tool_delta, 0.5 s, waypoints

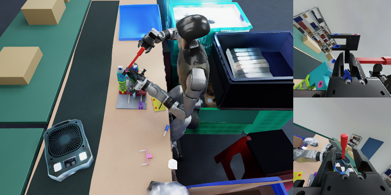R -17 632 803, -29 -23 -93, -79 -48 37, 38. L -96 694 717, -79 -49 36, 60 -75 28, 10. Camera 948, 0 79 61, 100 0 0

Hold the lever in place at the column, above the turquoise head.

R499501521500500500501 L500500500500500500490
